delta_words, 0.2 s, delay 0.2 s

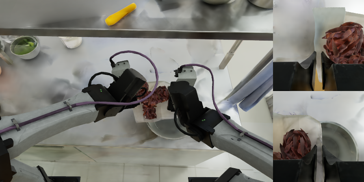R 129 617 315, -6 54 84, 100 6 3, 9. L -26 621 306, 17 75 64, 97 -25 4, 9. Camera 843, -1 88 48, 100 1 0

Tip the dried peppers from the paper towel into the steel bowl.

R right 68 down 15 near 24 tipnear 1 ccw 11 tipright 3 close 9 L right 70 down 13 near 36 tipnear 1 ccw 10 tipleft 1 close 9
